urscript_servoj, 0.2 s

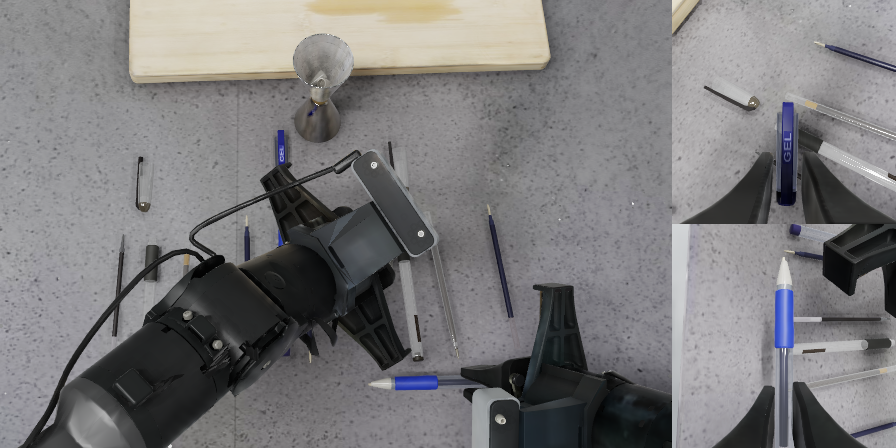R joints 15 66 -43 31 47 -98, 236 -139 74, 32 47 -82, 93 2 37, 9. L joints -46 106 -79 -3 27 16, 348 -66 58, 44 -47 -76, -83 -54 -15, 14. Camera 154 5 718, 30 -6 -95, -2 -100 6
servoj([0.2625, 1.1587, -0.7570, 0.5391, 0.8131, -1.7053]) # right
rq_move(232) # right
servoj([-0.7992, 1.8509, -1.3723, -0.0568, 0.4686, 0.2837]) # left
rq_move(220) # left

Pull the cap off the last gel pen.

servoj([0.2540, 1.1626, -0.7410, 0.5572, 0.8230, -1.7199]) # right
rq_move(255) # right
servoj([-0.8609, 2.0209, -1.6902, 0.1668, 0.5315, -0.2080]) # left
rq_move(255) # left
